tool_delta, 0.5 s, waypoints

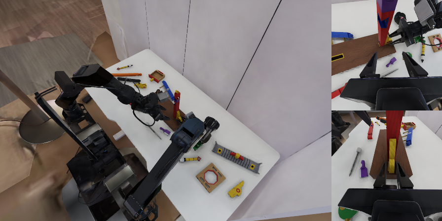R 79 845 522, -63 28 73, 76 1 65, 26. L 1 770 510, 72 68 16, 34 -14 -93, 69. Camera 900, 0 82 57, 100 0 0

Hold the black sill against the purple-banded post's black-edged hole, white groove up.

R502502469499501499500 L497470482500500500474
